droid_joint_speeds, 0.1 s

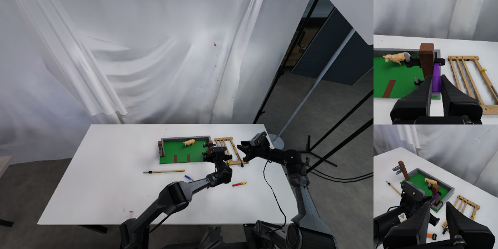R joints -16 70 -59 58 58 -78, 329 -224 325, 65 57 -50, 66 -75 1, 24. L joints -67 138 -115 66 62 -96, 402 -124 155, 87 4 -48, 5 -100 0, 14. Camera -99 50 967, 66 -1 -75, -2 -100 -1

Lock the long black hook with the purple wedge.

[0.00, 0.00, 0.00, 0.00, 0.00, 0.00, 0.75, 0.00, 0.00, 0.00, 0.00, 0.00, 0.00, 1.00]
